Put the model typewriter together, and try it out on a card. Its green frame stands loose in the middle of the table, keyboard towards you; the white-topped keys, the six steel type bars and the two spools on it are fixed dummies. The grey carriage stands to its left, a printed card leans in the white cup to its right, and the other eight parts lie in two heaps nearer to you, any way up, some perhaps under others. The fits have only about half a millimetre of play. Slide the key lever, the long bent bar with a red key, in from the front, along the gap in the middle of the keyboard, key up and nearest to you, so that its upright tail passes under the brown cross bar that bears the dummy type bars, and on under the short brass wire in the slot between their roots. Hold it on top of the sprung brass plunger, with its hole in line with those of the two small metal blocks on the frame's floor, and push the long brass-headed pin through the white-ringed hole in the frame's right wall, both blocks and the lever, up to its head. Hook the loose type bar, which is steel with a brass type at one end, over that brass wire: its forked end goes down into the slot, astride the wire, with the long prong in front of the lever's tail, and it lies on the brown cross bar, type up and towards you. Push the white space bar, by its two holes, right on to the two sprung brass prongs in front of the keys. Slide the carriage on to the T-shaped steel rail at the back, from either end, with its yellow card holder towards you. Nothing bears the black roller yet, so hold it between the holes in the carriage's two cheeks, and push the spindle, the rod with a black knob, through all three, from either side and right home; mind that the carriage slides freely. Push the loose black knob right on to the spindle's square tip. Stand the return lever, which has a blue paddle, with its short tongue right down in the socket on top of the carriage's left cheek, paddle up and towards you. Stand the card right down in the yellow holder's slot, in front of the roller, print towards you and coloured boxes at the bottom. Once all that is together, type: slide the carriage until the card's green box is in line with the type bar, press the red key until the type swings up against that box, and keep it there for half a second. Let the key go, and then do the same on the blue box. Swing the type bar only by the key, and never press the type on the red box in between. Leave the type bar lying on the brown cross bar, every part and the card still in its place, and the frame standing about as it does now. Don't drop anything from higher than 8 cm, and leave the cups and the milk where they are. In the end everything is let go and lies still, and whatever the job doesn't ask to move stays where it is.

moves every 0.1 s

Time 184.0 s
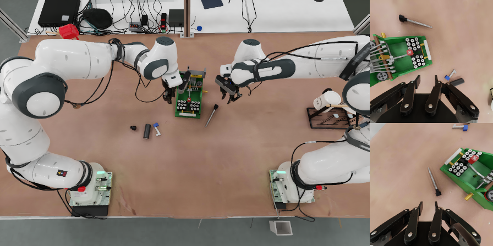C569 R555743378487595473429510570039e626607322 L479733373500597477461479410046e395610322

R472530511493474516500 L456513464492538491500
R472531511492476517500 L448517459491543489500
R477523508494483514500 L445521457490547486500
R481515506495488511500 L456517463492538489500
R485510505496493508500 L451522460491541486500
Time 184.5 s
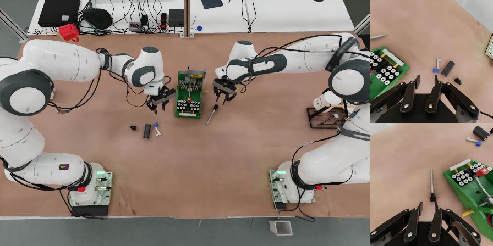C569 R550752381483592464414503550039e627617335 L462740359499593463416479450046e387608322

R488505503497495506500 L450526458490543484500
R490503502497496505500 L446532453488548480500
R491503501498497505500 L453531459489540482500
R492504501498498505500 L463527466491532484500
R492504501498498505500 L480519478494520490500
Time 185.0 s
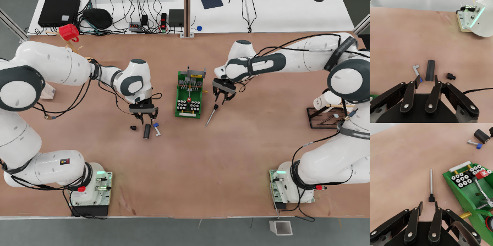C569 R548752381482591463412502547039e627618336 L445750345497587451400496500046e380608323

R493505502498499504500 L491511487497511494500
R495504502498500503500 L498506494500506498500
R497503502 L500504497501503499500
R498501500 L499504498
L498504499
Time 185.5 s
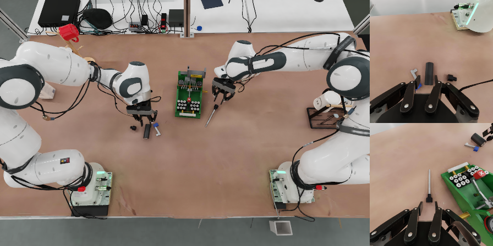C569 R547753382479589461412500547039e629621339 L445751343498586449400501506046e378609324

R500498498 L497504499
R501498498 L497504500
R502498499 L498503500
R503498499
R503498499
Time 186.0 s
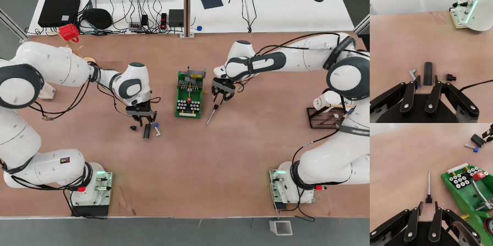C569 R546753381479589460412500547039e629621339 L444752343497586450400501508046e378609325

R503498500
R503498500
R502498500
R502499500
R502499500
R502500499
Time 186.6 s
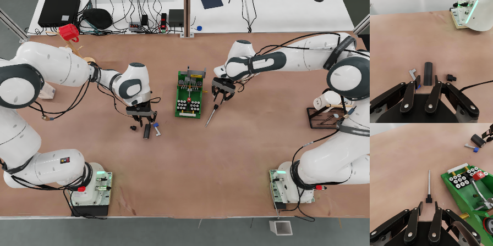C569 R546753382479589460412500547039e629621339 L444752343497586450400501507046e378609325

R502500499
R502501499
R502502498
R501502498
R501501498
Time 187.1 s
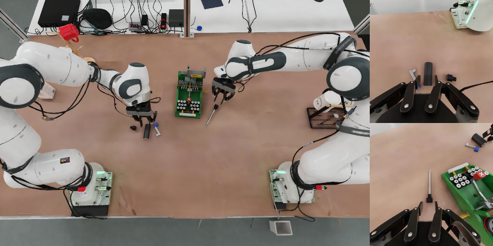C569 R547753381479590461412500547039e629621339 L444752343497586450400500507046e378609325

hold
hold
hold
hold
hold
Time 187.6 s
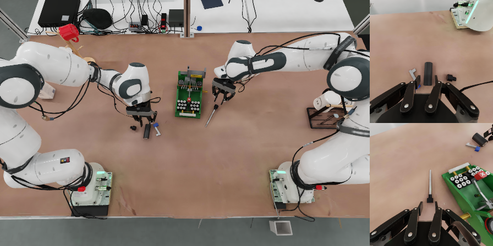C569 R547753381480590461412501547039e628621338 L444752343497586450400500507046e378609325

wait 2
R498504500 L500503498
R497507499 L499506496
R496515497 L499513492500501501500
R494522496 L500520487
R492526495 L500524484500501500500
R491528495 L500525483
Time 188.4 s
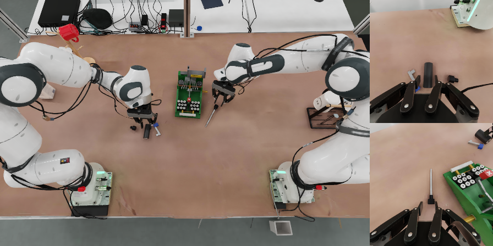C569 R548756379481590461412501547039e627621339 L444756341496587451400500508046e378611327

R490526496 L498521487
R491523498 L497517490
R492518500 L497512494
R493514502 L497509496
R494511502 L497506497
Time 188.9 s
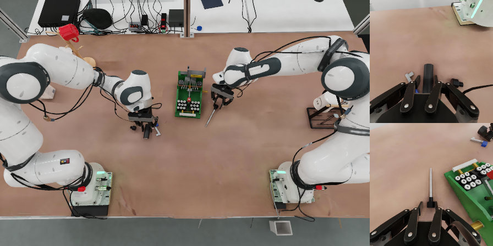C569 R547760378480590461412501547039e626623340 L444760338497586450400501508046e378613329

R494510503 L497505497
R494509503 L497505497
R494509503 L497505497
R494509502 L497504497
R494507502 L497502498
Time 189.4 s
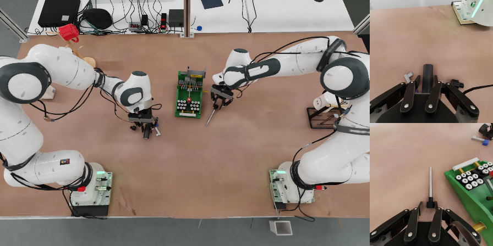C569 R547762378480590461412501547039e626624341 L444761338496587450400500508046e379613329

R494503503 L498501499
R495500504
R497497503
R499497501
R500497498
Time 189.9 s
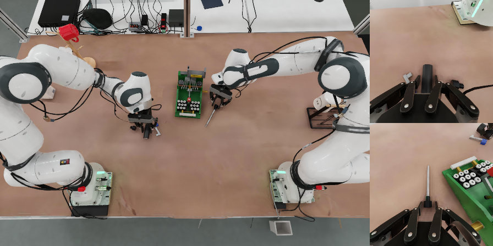C569 R545763379479590461412500547039e626626342 L444762337496587450400500508046e379613329

R501497497
R502498497
R502498497
R503499498
R503499498
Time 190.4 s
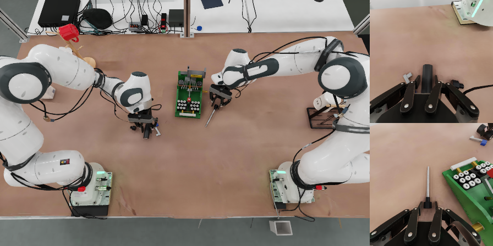C569 R545763378479590461412500547039e626626342 L444762337496587450400500508046e379613329

R502499499
R502499500
R502498500
R502498500
R502498500
R502498500
R502498500
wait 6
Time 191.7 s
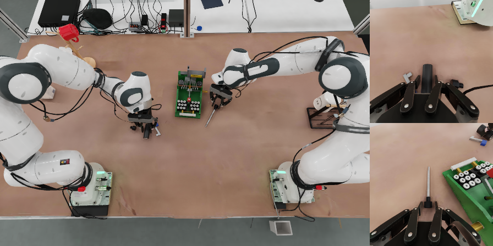C569 R545763379479590461412500547039e627626342 L444762338496587450400500508046e379613329

hold
hold
hold
R501501499500500501461 L500500499500501500460
R500501499500500501461 L500499499500501500460
R500501500500500501462 L500499499500501500460
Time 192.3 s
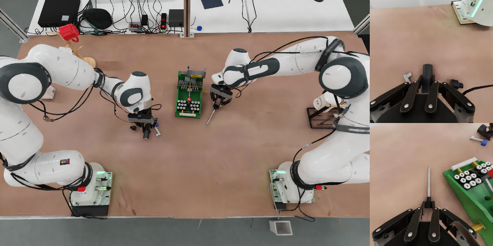C569 R545763378479590460412501547025e627625342 L444762338496587450400500508033e379613329

R499500500500500501476 L500499500500501500468
R499500500500500501476 L500499500500501500468
R499500500500500501476 L500499500500501500468
R499496500 L500495500
R499491501 L500490500
R500480502500502500490 L501480501500500500490
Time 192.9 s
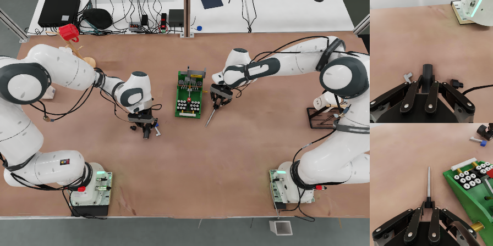C569 R545762378479590461412500547024e627625342 L444761337495587451400500509033e379612328

R501471503500503500490 L501470502500498500490
R507460512499513499490 L509460511501493501490
R513452519498524498490 L516453519502487501490
R522446534497539496490 L529449533503479501490
R530443544495551496490 L541446544505473501490
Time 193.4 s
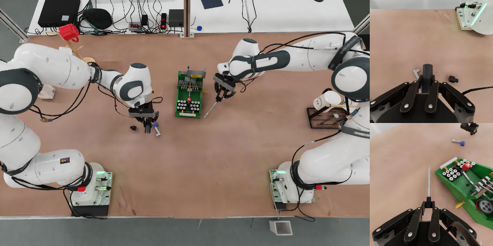C569 R549748387472590467426502567024e631617335 L448748344498589455400498499033e380606320

R535442552493559497490 L550447552505468501490
R537443557491563499490 L555448556504466500490
R534450556491559500490 L558451557502464499490
R529455552491554502490 L560454558501463497490
R518467539492541502490 L561457559499462496490
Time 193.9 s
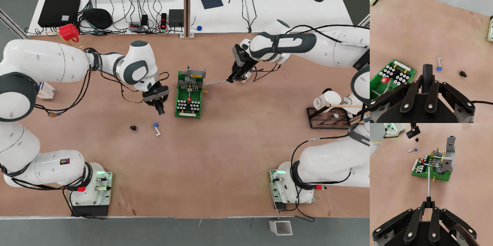C569 R562730405456588483483511598024e636608325 L465731362511594467407498463033e382604316

R509476528494530503490 L561459561498462496490
R500486517496518503490 L562461563497462494490
R495492511498511503490 L564464564496462493490
R494495508499506502490 L566468566494462491490
R494496507500505502490 L566472568493462490490
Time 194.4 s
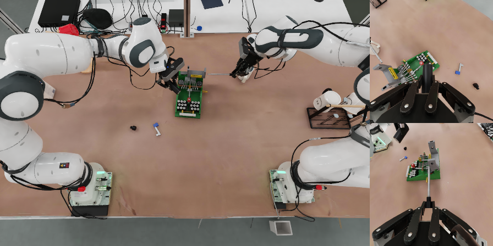C569 R566726410452587488506516599024e637606323 L486712385527595482436504424033e387606319

R494496507500504502490 L566483570492461488490
R494496507500504502490 L566494572491461488490
R495496506500503501490 L563511571490463487490
R496497505 L561524569490465487490
R497497504 L550530559490472489490
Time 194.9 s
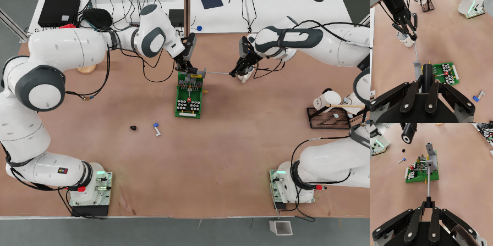C569 R565725411451587490509517598024e636606323 L507706406544590494475506403033e394615328

R497497503 L540531550491477491490
R498497503 L525525537493485494490
R500498502 L514519528495490496490
L506514520496493497490
L502512517496495498490
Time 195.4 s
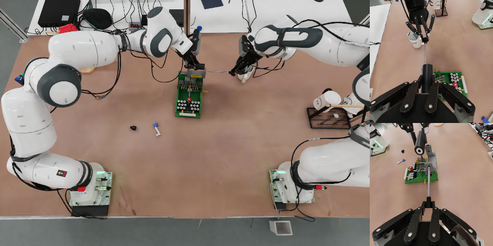C569 R564724412451587491509516598024e636606323 L515710413549587496487503401033e399623334

L500513515497495498490
L500514514497496498490
R500501498 L501514512497497498490
R500501498 L503511508497498498490
R500501498 L504506505498499498490
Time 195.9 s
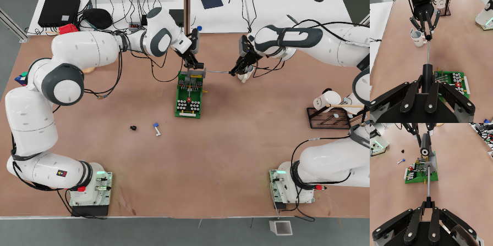C569 R564724412451587491509516598024e636606323 L514713416550587496490501400033e399626336

L504501501
L502497499
L501495497
L499496497
L498497497
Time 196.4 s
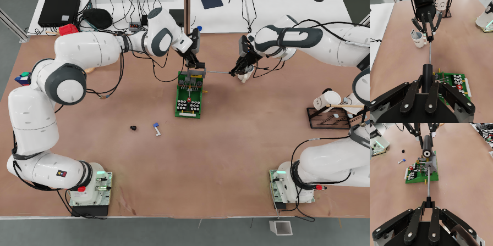C569 R564724412451587490509516598024e636606323 L516714417551586496491500400033e400628337

L497498497
L496498497
L496498497
L496498497
L496499497
L496501497
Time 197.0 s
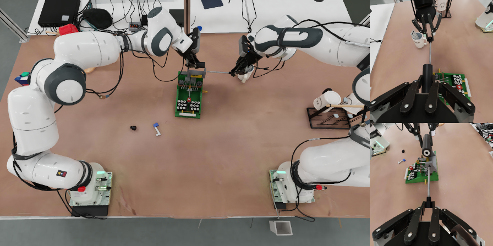C569 R564724412451587490509516598024e636606323 L516713417551586496491500400033e400627337

L496502497
L496502499
L497501500
hold
hold
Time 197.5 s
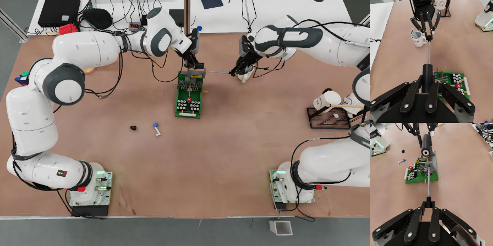C569 R564724412451587490509516598024e636606323 L515713416551586496491500400033e400626336

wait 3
L502500500
L503500500
L504501500499499501490
L506502500
L506504500
L507505501
L506507502
L505510503
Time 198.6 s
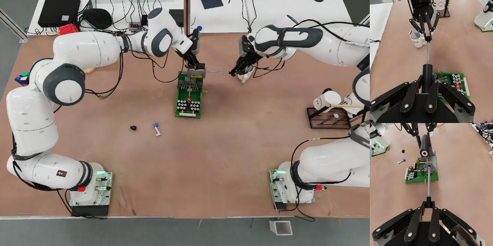C569 R564725412451587490509517598024e636606323 L516713415551586495490500401033e400626336

L503511504
L502513504
L501512505
L500511505
L500511505
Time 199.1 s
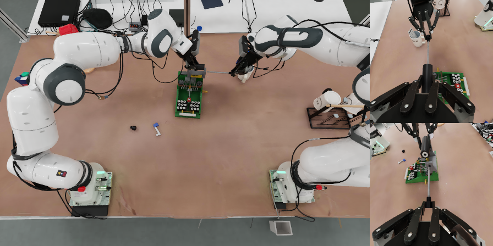C569 R564725412451587490509517598024e636606323 L515715415550586495490500400033e400627337

L500511505
L500512505
L500513506
L500514506
L500515506
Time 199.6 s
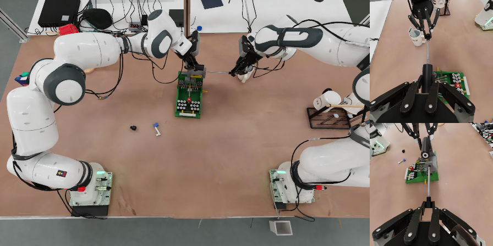C569 R564725412451587490509517598024e636606323 L515715415550586495490500400033e400627337

L500518506
L500500500500500500490
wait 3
L500500501
L501499502
L502498503
L504496504500499501490
L505496505
L505495505
L505497504
L504498503
L504499503
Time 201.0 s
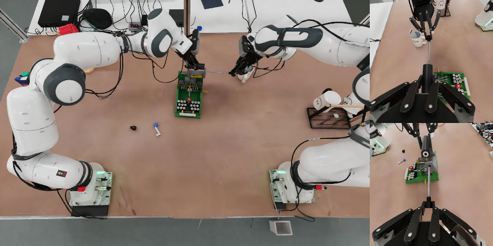C569 R564725412451587490509516598024e636606323 L515714416550586495490500400033e400627336

L504500503
L504500503
L503501503
L502503504
L501504504
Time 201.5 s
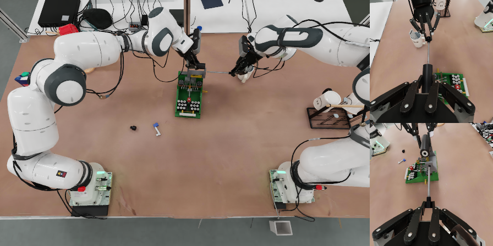C569 R564725412451587490509516598024e636606323 L516713415550586495491499400033e401627336

L500505504
L500504504
L501503503
L501502501
L501500500
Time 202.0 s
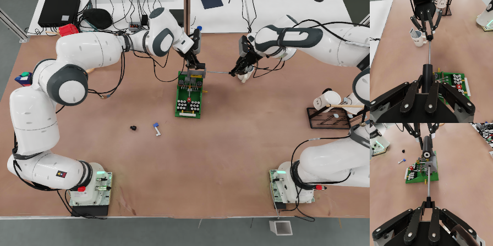C569 R564725412451587490509516598024e636606323 L516714417549587495491500400033e401628337

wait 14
L499501499
L499502499
L499504499
L499506498
L498508498
L497508499499500500490
L496508500
L495507501
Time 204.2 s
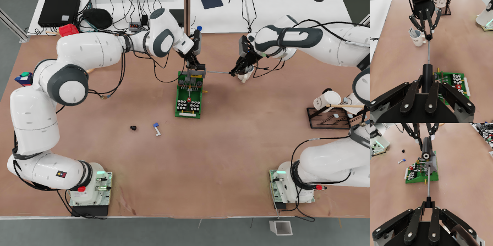C569 R564725412451587490509516598024e636606323 L516715416549587495491499400033e402628337

L494508502
L494509502
L495510501
L496510501
L496513501
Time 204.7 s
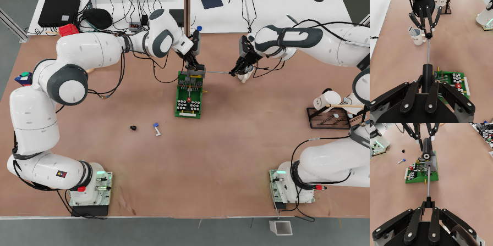C569 R564725412451587490509516598024e636606323 L515717416548587494491498400033e401628337

L496514502
L497514503
L498515503
L499513504
L499514504
